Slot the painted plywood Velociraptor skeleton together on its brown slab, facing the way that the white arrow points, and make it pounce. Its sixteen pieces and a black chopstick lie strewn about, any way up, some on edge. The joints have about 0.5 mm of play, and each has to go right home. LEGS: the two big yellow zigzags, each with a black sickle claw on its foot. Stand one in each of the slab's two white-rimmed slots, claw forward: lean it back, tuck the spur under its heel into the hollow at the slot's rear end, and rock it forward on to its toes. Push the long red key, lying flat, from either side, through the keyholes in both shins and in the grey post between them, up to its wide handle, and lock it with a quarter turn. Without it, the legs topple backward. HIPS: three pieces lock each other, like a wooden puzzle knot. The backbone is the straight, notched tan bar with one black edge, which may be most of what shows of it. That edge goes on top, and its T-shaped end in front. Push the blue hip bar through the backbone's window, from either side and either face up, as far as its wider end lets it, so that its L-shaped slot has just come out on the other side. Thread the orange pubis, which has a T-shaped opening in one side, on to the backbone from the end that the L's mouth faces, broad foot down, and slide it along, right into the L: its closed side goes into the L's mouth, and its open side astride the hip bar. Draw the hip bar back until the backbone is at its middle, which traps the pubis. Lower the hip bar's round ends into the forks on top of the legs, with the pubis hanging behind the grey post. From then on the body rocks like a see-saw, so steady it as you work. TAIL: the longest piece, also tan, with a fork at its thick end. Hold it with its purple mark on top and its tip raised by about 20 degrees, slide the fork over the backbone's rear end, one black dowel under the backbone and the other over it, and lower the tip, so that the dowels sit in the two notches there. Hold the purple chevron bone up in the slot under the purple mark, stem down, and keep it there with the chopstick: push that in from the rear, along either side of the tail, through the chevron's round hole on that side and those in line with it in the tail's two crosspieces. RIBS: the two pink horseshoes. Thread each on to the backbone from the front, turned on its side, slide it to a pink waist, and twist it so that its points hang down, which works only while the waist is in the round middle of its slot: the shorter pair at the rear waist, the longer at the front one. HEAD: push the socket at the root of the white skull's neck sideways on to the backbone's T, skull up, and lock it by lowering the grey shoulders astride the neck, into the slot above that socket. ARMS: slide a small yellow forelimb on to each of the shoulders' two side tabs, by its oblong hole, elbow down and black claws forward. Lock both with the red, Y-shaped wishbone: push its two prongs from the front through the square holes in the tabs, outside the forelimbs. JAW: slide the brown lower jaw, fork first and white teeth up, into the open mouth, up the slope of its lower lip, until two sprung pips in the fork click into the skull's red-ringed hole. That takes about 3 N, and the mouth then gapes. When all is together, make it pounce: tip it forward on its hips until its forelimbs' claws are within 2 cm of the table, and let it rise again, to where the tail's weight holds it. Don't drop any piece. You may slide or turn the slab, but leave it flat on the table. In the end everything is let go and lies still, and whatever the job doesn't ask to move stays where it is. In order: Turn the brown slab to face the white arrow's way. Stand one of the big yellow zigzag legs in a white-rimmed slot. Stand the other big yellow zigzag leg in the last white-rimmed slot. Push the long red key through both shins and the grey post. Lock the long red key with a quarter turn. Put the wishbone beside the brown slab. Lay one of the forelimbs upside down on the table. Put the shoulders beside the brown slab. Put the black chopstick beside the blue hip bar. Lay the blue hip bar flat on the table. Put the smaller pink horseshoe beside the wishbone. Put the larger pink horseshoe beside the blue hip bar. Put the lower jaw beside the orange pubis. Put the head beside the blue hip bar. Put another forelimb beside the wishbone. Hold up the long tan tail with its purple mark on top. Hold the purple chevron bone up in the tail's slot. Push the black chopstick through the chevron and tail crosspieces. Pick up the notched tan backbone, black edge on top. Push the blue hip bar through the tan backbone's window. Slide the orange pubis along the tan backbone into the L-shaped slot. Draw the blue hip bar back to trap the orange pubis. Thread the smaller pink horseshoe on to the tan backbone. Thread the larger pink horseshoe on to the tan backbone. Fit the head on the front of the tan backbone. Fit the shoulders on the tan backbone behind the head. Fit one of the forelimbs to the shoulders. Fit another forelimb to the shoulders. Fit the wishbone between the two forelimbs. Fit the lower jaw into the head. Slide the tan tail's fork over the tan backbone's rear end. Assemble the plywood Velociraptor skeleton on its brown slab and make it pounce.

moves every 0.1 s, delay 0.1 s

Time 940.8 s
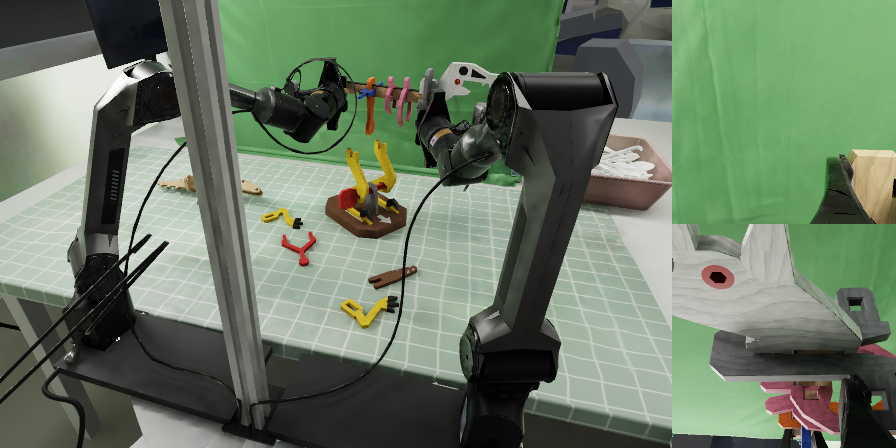C533 R542570461489496599502600504022 L503563492527498596496400499023

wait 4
R499501499499501500490
R498501499497500501490
R498502499
R499502499
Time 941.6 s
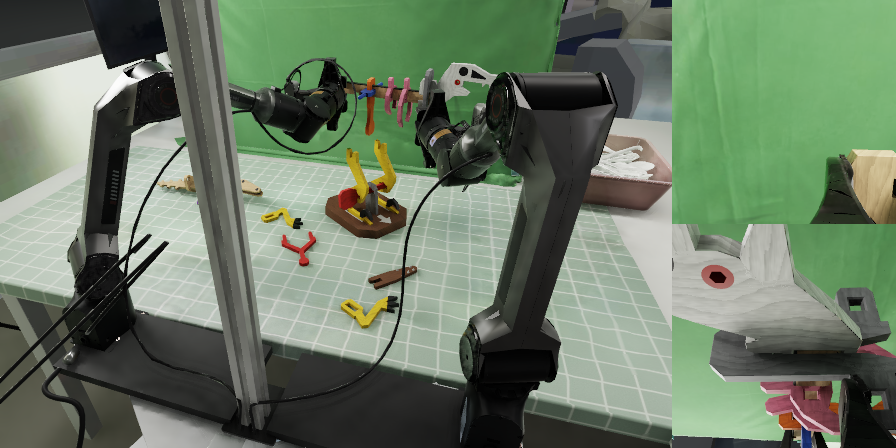C533 R542571461490497599502600503022 L502563492527498596496400499023

hold
R499499499
R499499499
R499499499
R499499499
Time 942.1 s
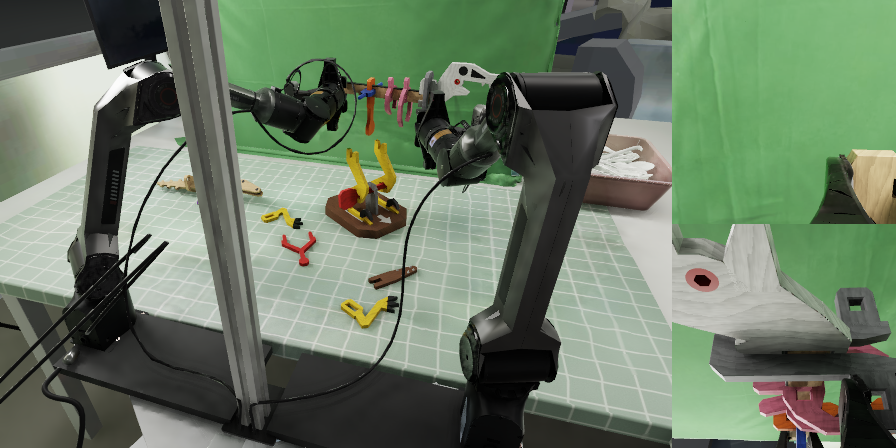C533 R542571461490498599501600502022 L502563492527498596496400499023

R499498499
R499498499
hold
hold
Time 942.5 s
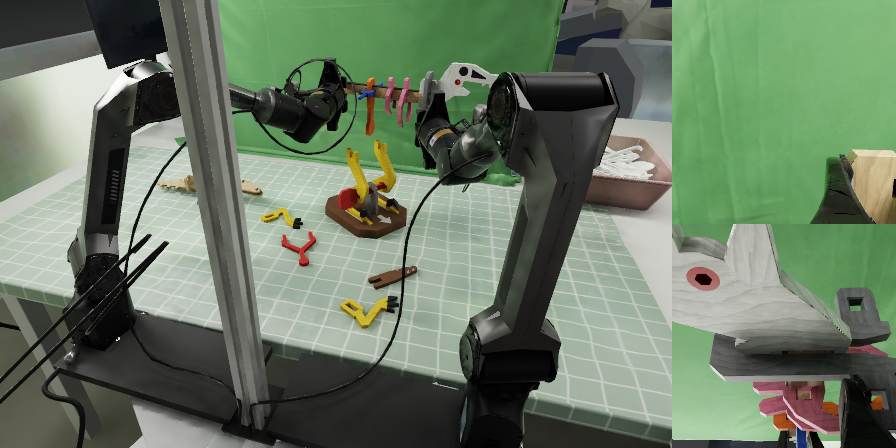C533 R542571460490499599501600501022 L503563492527498596496400499023

hold
R499499500501500499514
R499499500501500499512
R500499500501500499509
hold
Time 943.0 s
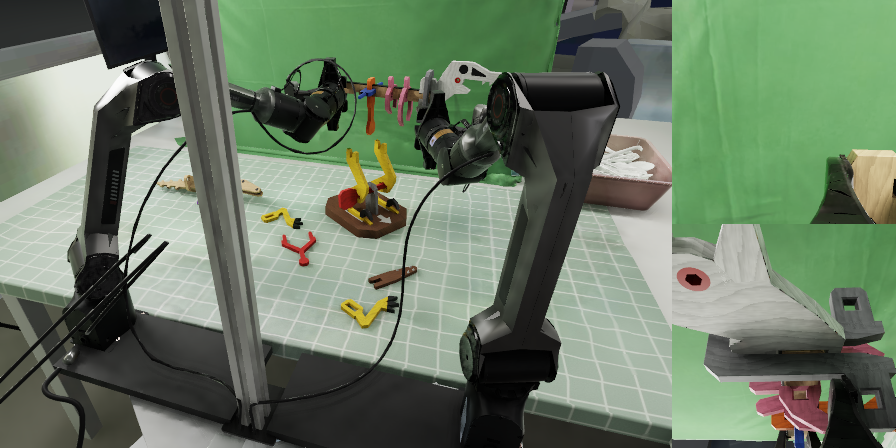C533 R542572460490499599501600501033 L503563492527498596495400499023

hold
hold
R501500494
R503501488500500501500
R503500485
